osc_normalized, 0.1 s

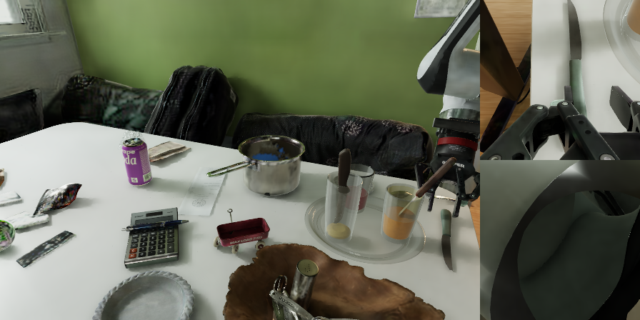R 396 -123 31, -23 62 -75, 93 36 1, 44. Camera 229 557 428, 71 -56 -43, -63 -78 -3

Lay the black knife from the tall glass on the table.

[0.086, 0.039, 0.104, 0.011, 0.008, 0.009, -0.01]
